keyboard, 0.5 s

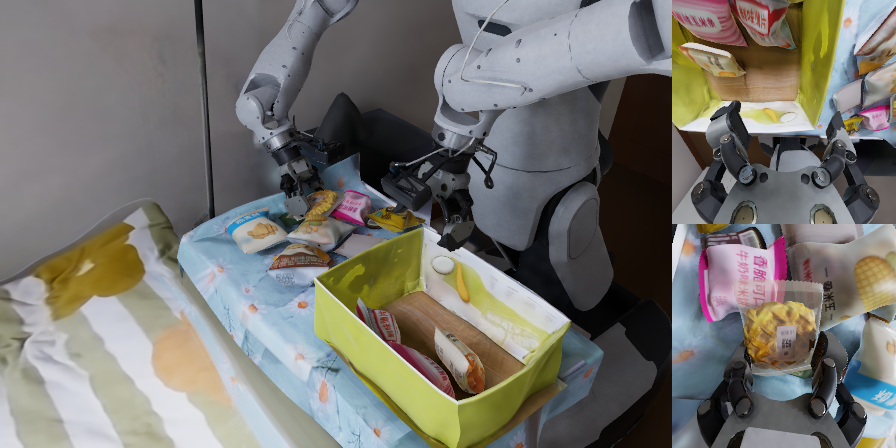R -50 680 1040, 46 79 -41, -56 -10 -82, 83. L 139 522 729, -23 96 -13, -63 -5 78, 105. Camera 711, 0 57 82, 100 0 0

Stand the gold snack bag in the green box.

R> x2 L> a13 f8 w58 e1 l8
